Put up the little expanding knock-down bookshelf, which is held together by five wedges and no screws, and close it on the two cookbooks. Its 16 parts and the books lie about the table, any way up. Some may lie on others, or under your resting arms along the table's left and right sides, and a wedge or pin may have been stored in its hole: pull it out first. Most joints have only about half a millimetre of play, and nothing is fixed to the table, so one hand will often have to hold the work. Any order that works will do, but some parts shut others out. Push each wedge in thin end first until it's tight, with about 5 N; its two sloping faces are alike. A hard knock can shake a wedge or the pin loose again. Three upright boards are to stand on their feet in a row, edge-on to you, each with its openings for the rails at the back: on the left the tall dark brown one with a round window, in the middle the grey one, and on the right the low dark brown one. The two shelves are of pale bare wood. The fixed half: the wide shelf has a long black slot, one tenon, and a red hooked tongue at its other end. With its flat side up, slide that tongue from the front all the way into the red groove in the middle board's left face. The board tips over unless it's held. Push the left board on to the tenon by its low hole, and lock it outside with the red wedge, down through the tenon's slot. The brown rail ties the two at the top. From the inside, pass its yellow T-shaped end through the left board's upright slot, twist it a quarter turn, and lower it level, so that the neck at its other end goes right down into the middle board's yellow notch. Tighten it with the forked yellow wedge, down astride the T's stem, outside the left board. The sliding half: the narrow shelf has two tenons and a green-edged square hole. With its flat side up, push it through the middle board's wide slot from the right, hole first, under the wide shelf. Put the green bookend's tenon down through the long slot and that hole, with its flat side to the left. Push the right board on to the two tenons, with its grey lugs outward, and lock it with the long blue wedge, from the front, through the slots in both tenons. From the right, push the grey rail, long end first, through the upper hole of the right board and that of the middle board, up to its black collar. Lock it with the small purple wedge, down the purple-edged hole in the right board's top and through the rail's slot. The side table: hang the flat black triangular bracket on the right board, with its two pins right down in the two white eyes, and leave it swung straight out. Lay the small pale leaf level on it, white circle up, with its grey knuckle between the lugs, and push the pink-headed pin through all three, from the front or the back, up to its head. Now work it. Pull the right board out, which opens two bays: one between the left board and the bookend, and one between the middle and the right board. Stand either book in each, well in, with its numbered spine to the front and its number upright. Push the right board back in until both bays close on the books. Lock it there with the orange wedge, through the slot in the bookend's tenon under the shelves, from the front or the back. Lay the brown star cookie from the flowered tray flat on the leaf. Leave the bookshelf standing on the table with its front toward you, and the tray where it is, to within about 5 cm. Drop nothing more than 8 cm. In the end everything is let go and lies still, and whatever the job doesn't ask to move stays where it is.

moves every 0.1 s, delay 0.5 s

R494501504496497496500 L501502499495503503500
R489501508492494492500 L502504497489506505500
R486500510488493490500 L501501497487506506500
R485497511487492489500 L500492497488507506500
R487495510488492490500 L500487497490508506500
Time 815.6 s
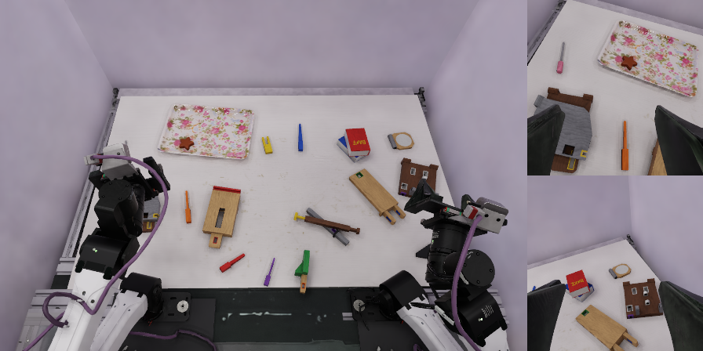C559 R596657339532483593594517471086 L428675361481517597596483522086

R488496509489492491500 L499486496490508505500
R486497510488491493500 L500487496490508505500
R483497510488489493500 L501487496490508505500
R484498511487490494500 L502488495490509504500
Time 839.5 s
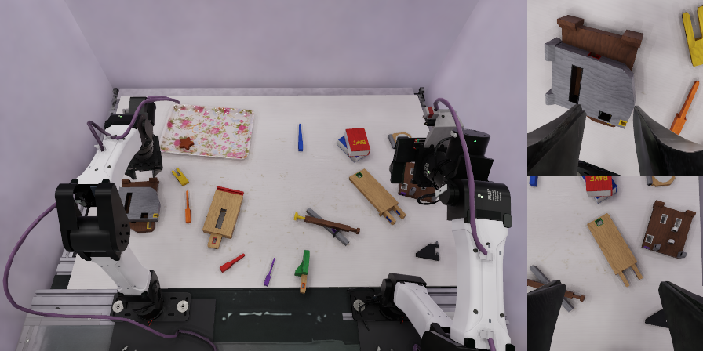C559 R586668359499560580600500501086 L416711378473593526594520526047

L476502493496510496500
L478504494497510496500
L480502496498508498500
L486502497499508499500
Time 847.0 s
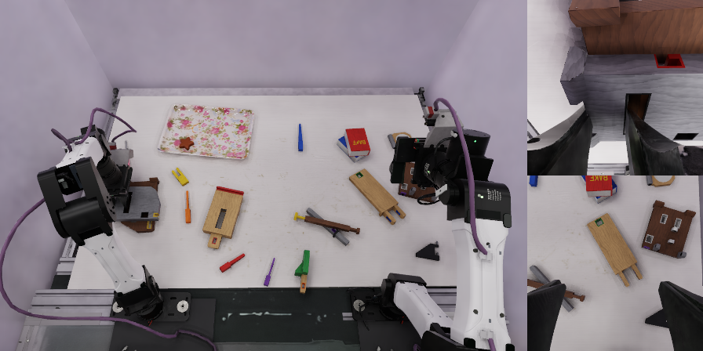C559 R586668359499560580600500501086 L397733366500600505600499503032

R493478514502488487467
R492484516502488486494
R494494514502489487500
R495494514503490487500
R490493519505487485500 L502486496498500499490
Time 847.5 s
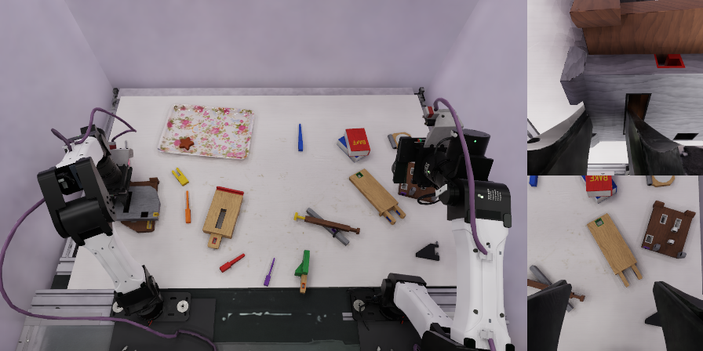C559 R586667360499560580600499502061 L397733366500600506600499503032

R484494524507483482500 L504473492496501498490
R478497526508481480500 L507464502499506498490
R477501527508481480500 L510462513502510498490
R485504521506487484500 L511471511502510498490
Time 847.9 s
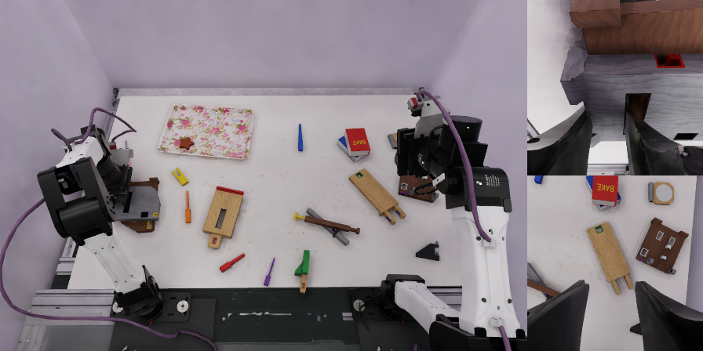C559 R583663364495560580598488515042 L397733366500600505600499503032

R488507518505489485500 L514472516503513499490
R487505516505489486500 L516473518503515499490
R485506515505489486500 L516472521504516499490
R480509515505487486500 L517471527505517499490
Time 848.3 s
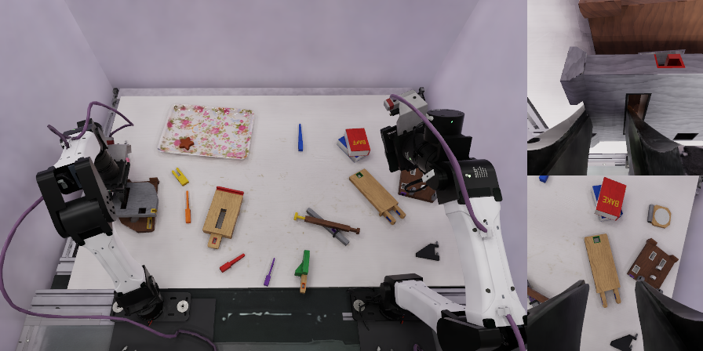C559 R576663369490557581591473530042 L396727367501600505600499502032

R479511515505487485500 L518473527505517499490
R480511514505488486500 L518475525505517499490
R478510513506487485500 L521475525506518500490
R478511512507487485500 L523474526507519501490
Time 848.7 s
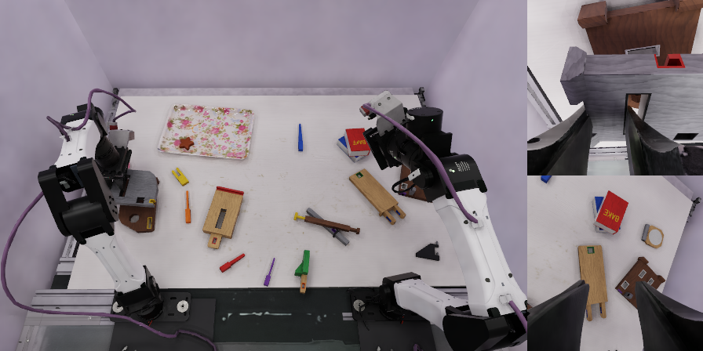C559 R571664374486556582582460541042 L398718374501600510600500491032

R479510511507488486500 L523476525507518501490
R477510510507488486500 L526477527507518501490
R476510510508488486500 L528478526508518501490
R476510508507488487500 L527480524507517501490
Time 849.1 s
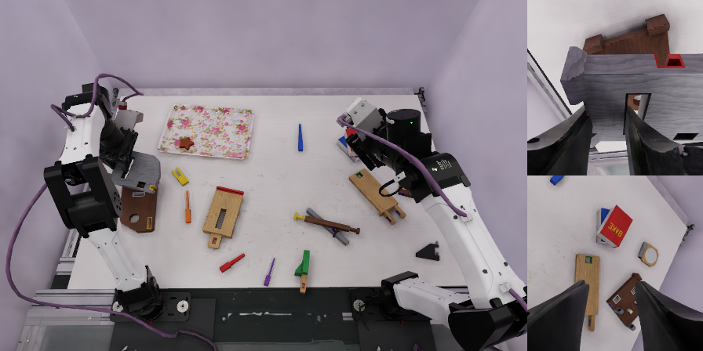C559 R562668377480555581569448551042 L403708385502598518596503474032

R476511506508488486500 L531480524508518501490
R475510506508488486500 L534480524509518500490
R476510504508489487500 L534482523509517500490
R475510503508489487500 L539484522509518499490
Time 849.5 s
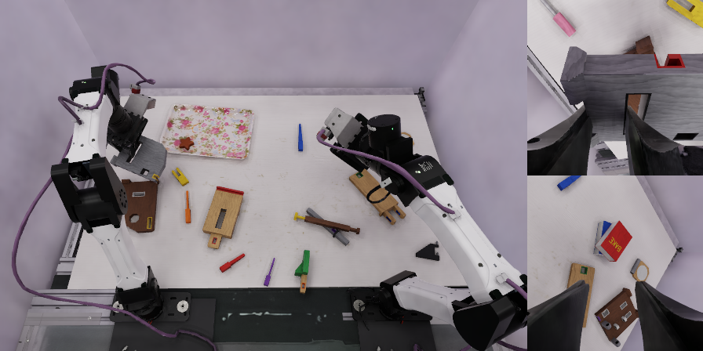C559 R556671378476553581556439556042 L408701392503597525591507460032

R476511502509489487500 L541486522509518499490
R475511501509489487500 L543487521509518499490
R475511499509488487500 L546489520509519498490
R475511498509488487500 L549490519510519497490
